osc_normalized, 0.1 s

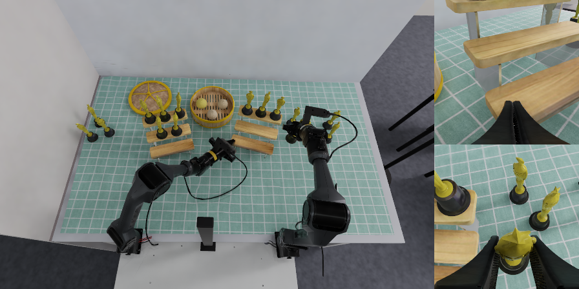R 419 -355 207, 66 -13 -74, -20 -98 0, 27. L 413 -97 69, 68 -67 -29, -70 -71 0, 0. Camera -89 -18 1022, 46 -1 -89, 2 -100 2

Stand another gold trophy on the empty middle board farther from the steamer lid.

[0.005, 0.055, 0.012, 0.000, 0.000, 0.038, 0.60, 0.000, 0.000, 0.000, 0.006, 0.000, -0.007, 1.00]
